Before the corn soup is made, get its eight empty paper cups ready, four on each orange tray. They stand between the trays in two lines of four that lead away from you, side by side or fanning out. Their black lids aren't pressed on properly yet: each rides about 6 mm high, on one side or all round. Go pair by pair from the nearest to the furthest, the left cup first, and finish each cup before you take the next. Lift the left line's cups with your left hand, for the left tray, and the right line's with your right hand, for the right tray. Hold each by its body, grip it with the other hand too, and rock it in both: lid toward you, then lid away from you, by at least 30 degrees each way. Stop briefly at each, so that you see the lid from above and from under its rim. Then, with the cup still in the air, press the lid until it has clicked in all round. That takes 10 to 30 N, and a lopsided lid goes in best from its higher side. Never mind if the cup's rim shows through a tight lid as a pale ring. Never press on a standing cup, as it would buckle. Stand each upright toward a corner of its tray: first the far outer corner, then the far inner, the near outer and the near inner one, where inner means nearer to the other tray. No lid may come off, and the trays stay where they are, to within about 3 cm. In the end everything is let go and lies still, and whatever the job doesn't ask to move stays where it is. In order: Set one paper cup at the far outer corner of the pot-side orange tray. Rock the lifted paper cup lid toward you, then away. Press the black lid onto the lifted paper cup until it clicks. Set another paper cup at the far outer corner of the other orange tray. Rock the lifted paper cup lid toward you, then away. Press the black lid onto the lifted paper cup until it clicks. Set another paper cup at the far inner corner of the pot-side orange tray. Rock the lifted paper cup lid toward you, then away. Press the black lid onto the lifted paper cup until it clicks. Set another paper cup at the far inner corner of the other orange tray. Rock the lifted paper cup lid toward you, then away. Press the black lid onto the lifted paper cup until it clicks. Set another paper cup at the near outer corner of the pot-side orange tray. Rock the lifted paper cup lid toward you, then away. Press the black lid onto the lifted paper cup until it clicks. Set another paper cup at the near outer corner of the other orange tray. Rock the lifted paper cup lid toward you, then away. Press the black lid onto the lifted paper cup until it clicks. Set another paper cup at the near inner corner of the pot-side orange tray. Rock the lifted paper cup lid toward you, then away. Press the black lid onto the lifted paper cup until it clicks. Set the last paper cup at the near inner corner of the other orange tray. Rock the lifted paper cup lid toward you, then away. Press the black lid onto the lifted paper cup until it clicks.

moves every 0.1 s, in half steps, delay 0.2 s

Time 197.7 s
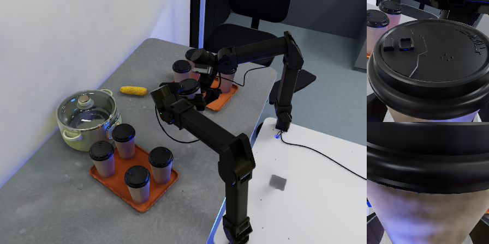C546 R509717482454537419421525556071 L508707485538536585592475469078

R490492506512502526490 L500494500514500525490
R495494503506502514490 L500496500507500512514
R498494501504500509490 L500496500504500507511
R498494501 L500496500503500503510
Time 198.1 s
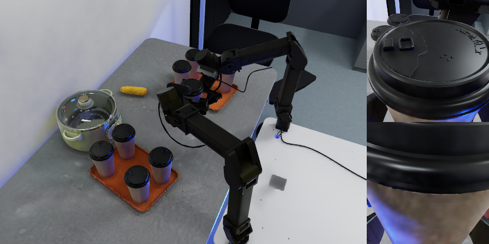C546 R507717482447535423418504557071 L508707485531535588595496468078

L498492499
L498488499
L498486499
L499488498
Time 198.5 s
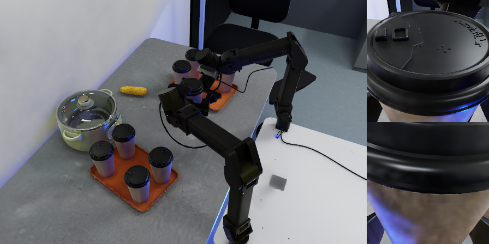C546 R507716483446535423419502558071 L509708486531536588595497468088

L491482473
L485476450
L480472437
L484472438
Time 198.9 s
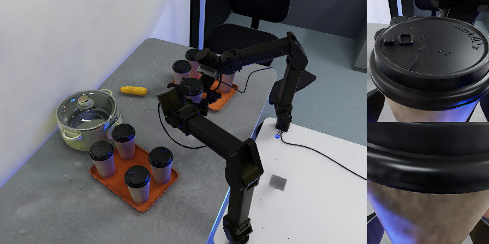C546 R507716483446535423418501558071 L507705483530534589595499469088

L490454452
L497438466
L505430489494504498500
L509434505489502495500
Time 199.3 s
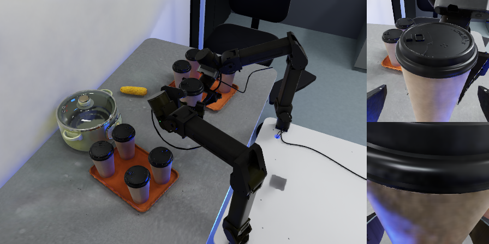C546 R507716483446534423418501558071 L503697473529534589595499469088

L518462532489502495500
L523486552493500496500
L523502566495498496460
L518502569499496498460
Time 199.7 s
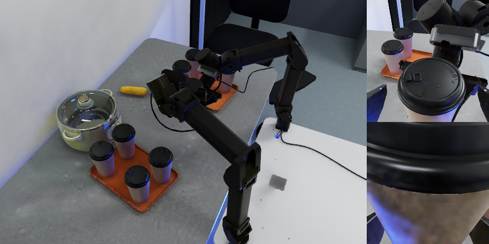C546 R507716482446534423418501557071 L505686476532536588594498467088

L516504564500496500469
L513508558500496500488
L508514538
L502518521
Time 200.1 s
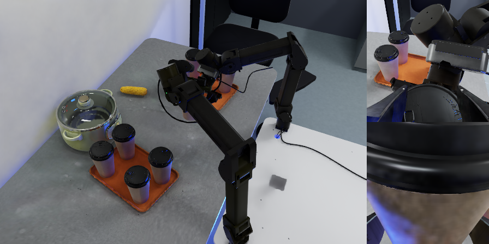C546 R507716482446534423418501557071 L510686488532537587594497467046

L497526510
L499530504
L498520501
L498520501
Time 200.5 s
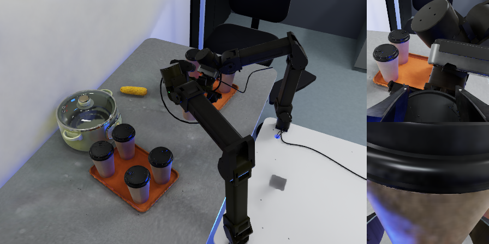C546 R507716482446534423418502557071 L511690492531537588595497468045

R498496499 L499524502
R498496499 L500528500
R499494498 L500532500493500496500
R501492498 L500536500491500495500
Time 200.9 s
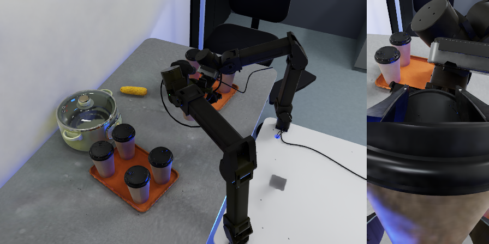C546 R507717483446535423419502558071 L511691492531535589595499468045

R501486498 L500534500491500495500
R501480498 L498532499491498495500
R499480496 L498530499491498495500
R499482498 L498532499489498495500
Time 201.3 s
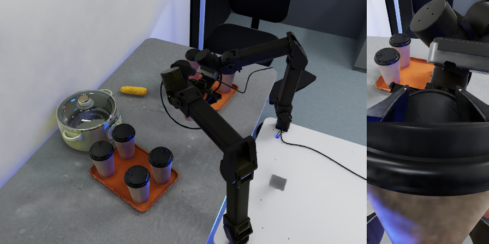C546 R507717483447536424419503558071 L511692492531533589594500467045

R499486498 L498534499487498494500
R499486496 L500534500487498494500
R499486496 L500528500489498495500
R499484496 L498522499492498498500
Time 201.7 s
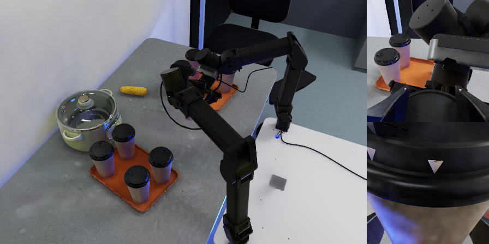C546 R507717483447537424419502558071 L511693492532534589594499467045

R499484496 L498522499492498498500
R499486496 L498522499492498498500
R501486498 L498522499492498498500
R501488498 L499522502492498498500
R501488498 L499524502492498498500
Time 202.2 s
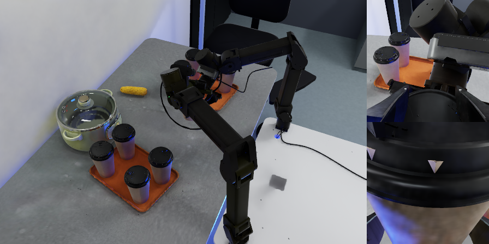C546 R507717483447536424419502558071 L511693492532534589594499467045

R501490498 L500524500492498498500
R501492498 L500526500490498497500
R502494499 L499528502490498497500
R502494499 L500528500490498497500
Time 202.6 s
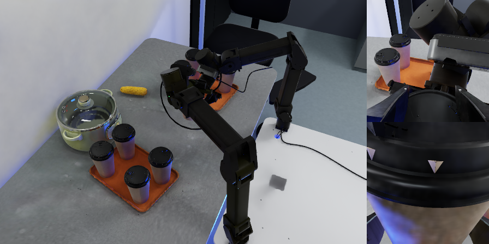C546 R507716483446536424419502558071 L511692492531533589594500467044

R502496499 L500530500488498497500
R502496499 L498530501488498497500
L498532499489498495500
L498532499488498497500
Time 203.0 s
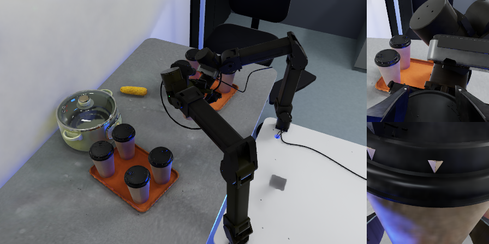C546 R507716483446535423419502558071 L511691492531533589594500467044

L498532499488498497500
R501502498 L498502499488498497500
R501506498 L498474499490498497500
R500514500 L498450499492496498500
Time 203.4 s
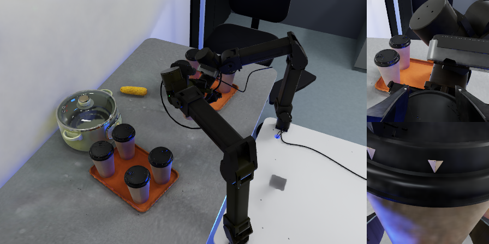C546 R507715483446535423418502558071 L511691492532533589594500467044

R499526502505502495490 L496462499494496498500
R498542508507508489490 L494452492
R494554513511510484490 L492434485
R494560515511512482490 L494436486
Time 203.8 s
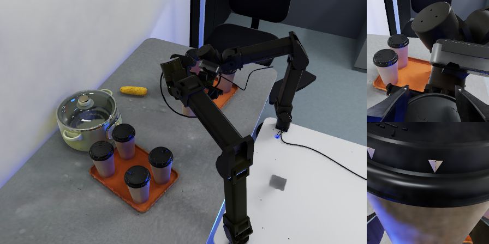C546 R508709481448527419416498554071 L511684492532537587594496467044

R504578540512528478490 L492468467504502501540
R516590564510542478490 L488496451504504501540
R520576580509552484490 L481498439505502504531
R519564582508552488490 L486488438511504505512
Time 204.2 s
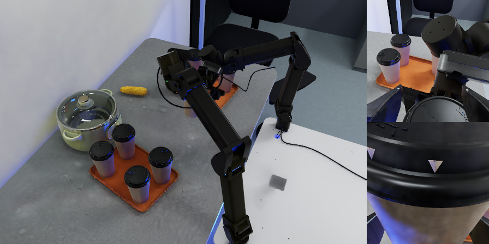C546 R510712483445528421418499557071 L509679488531540586595493469067

R519566584506552485490 L488486439511504505500
R521568584506552485490 L485486440509504505500
R522568585506554485490 L486486438509504506500
R524568585506554485490 L488486439509506506500
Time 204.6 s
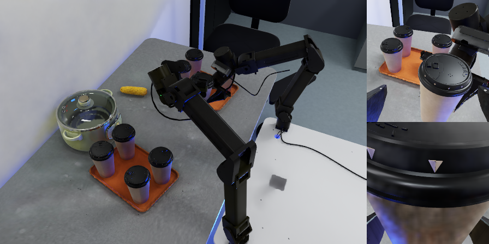C546 R516717494428528436433500574071 L504681476530539587595493470088

R524568587504554485490 L488484439507506504500
R526568588504554485490 L488484439507506504500
R528566588504554485490 L496484462509504505500
R532566589504554485490 L504484485509504506500
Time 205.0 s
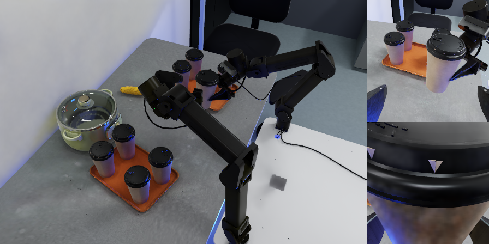C546 R521722506415528455453500588071 L500682465531539587595493470088

R532568589502554484490 L507482498509504506500
R534568590502554484490 L506480500509504506500
R535568591502554484490 L506480500507504504500
R537566591502554486490 L506480500507504504500
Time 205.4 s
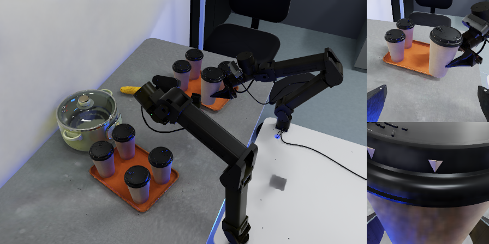C546 R527728519406528480479501598071 L499682461531539587595493469088

R538568589502554486490 L504486501505502504500
R540568590502554486490 L502494501
R540570590500556484490 L500494500
R540570590500556484490
